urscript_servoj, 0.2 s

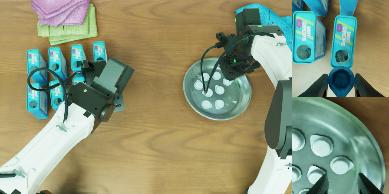R joints 2 120 87 -53 0 -21, 408 -242 52, 7 0 -100, 38 -93 3, 32. L joints -31 83 59 -47 -17 -40, 294 135 142, 41 10 -91, 21 -98 -2, 30. Camera 28 38 915, 33 -2 -94, 0 -100 2
servoj([0.0308, 2.1015, 1.5239, -0.9257, -0.0080, -0.3714]) # right
rq_move(166) # right
servoj([-0.5470, 1.4549, 1.0333, -0.8282, -0.2990, -0.6967]) # left
rq_move(172) # left

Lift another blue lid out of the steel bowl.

servoj([0.0282, 2.1544, 1.5202, -0.9212, -0.0092, -0.3756]) # right
rq_move(167) # right
servoj([-0.5194, 1.4833, 0.9920, -0.7307, -0.2890, -0.6803]) # left
rq_move(203) # left
